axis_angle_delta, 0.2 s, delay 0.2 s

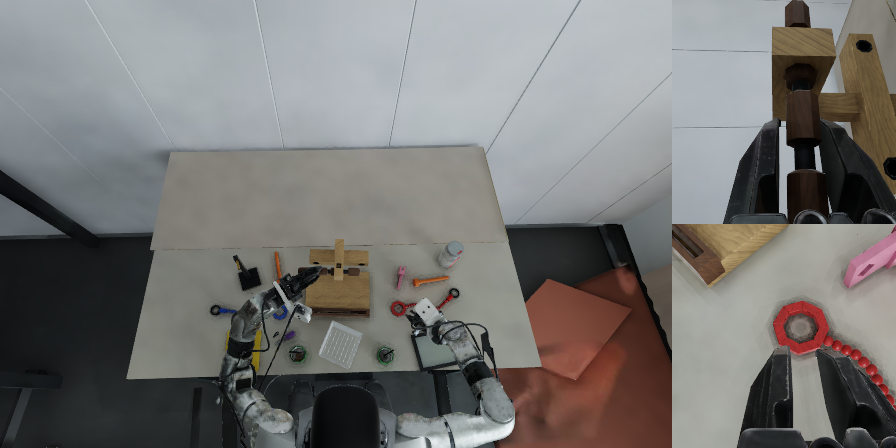R 302 -198 56, 50 51 -70, 71 -70 -1, 14. L 357 67 263, 59 -81 -2, -3 1 -100, 18. Camera 78 22 1104, 44 1 -90, 3 -100 1

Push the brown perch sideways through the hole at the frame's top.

right position: 0.0 0.0 0.0; rotation: -0.33 0.77 -0.54 0.2; gripper: 1.5
left position: 0.0 -1.6 0.1; rotation: -0.20 -0.34 -0.92 0.5; gripper: 0.5
